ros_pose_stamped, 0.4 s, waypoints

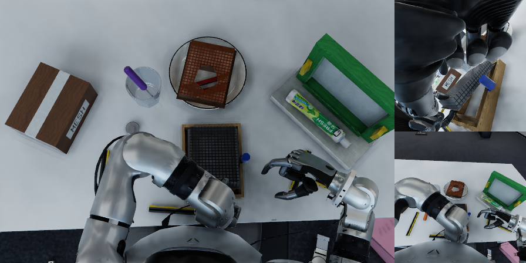R 177 -151 119, -43 82 -37, -85 -51 -15, 43, tips 3 -65 139, 2 -122 137, 13 -74 87, 27 -78 83, 40 -81 75. L 177 -56 72, 83 -28 -49, -49 7 -87, 21, tips -3 77 133, -5 112 132, 5 79 82, 19 82 79, 34 82 75. Camera 61 -6 947, 25 1 -97, 4 -100 0
right_pose: {position: {x: 0.1773, y: -0.1507, z: 0.1190}, orientation: {x: -0.741, y: 0.372, z: 0.455, w: 0.327}}
right_gripper: {position: 0.0428}
right_thumb: {thumb_x: 0.0035, thumb_y: -0.0655, thumb_z: 0.1388}
right_index: {index_x: 0.0025, index_y: -0.1221, index_z: 0.1371}
right_middle: {middle_x: 0.0131, middle_y: -0.0740, middle_z: 0.0872}
right_ring: {ring_x: 0.0268, ring_y: -0.0780, ring_z: 0.0826}
right_little: {little_x: 0.0398, little_y: -0.0809, little_z: 0.0746}
left_pose: {position: {x: 0.1774, y: -0.0557, z: 0.0718}, orientation: {x: -0.535, y: 0.678, z: -0.424, w: 0.274}}
left_gripper: {position: 0.0208}
left_thumb: {thumb_x: -0.0034, thumb_y: 0.0774, thumb_z: 0.1325}
left_index: {index_x: -0.0053, index_y: 0.1120, index_z: 0.1316}
left_middle: {middle_x: 0.0050, middle_y: 0.0788, middle_z: 0.0821}
left_ring: {ring_x: 0.0194, ring_y: 0.0824, ring_z: 0.0792}
left_little: {little_x: 0.0339, little_y: 0.0825, little_z: 0.0752}

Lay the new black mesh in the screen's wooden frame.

right_pose: {position: {x: 0.1777, y: -0.1511, z: 0.1185}, orientation: {x: -0.741, y: 0.372, z: 0.454, w: 0.326}}
right_gripper: {position: 0.0463}
right_thumb: {thumb_x: 0.0038, thumb_y: -0.0663, thumb_z: 0.1386}
right_index: {index_x: 0.0027, index_y: -0.1213, index_z: 0.1371}
left_pose: {position: {x: 0.1792, y: -0.0543, z: 0.0573}, orientation: {x: -0.533, y: 0.679, z: -0.422, w: 0.277}}
left_gripper: {position: 0.0000}
left_thumb: {thumb_x: -0.0034, thumb_y: 0.0771, thumb_z: 0.1326}
